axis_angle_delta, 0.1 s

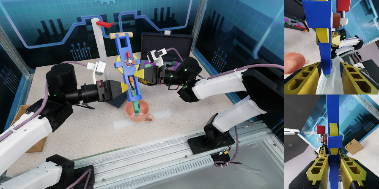R 197 -20 310, 8 96 26, 67 14 -73, 22. L 154 35 301, 9 -99 -14, -66 -17 74, 42. Camera -225 73 694, 64 -17 -75, -26 -96 0

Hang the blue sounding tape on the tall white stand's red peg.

right position: -0.2 0.1 0.0; rotation: -0.27 -0.05 0.96 0.5; gripper: 0.0
left position: 1.1 -1.1 0.3; rotation: -0.34 -0.58 0.74 2.9; gripper: 4.2
